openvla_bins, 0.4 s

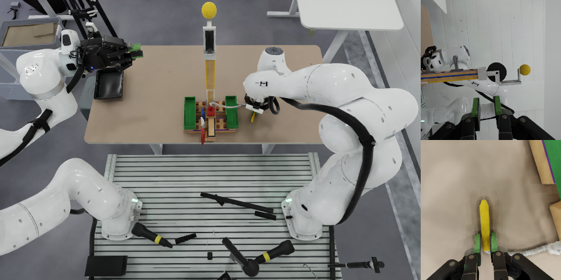R 217 -140 1188, -5 55 83, -94 -31 15, 12. L -228 -282 775, 98 -19 6, -2 -40 -92, 20. Camera 1043, -1 -41 -91

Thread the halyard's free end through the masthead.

128 128 128 128 128 128 64 128 128 128 128 128 128 62
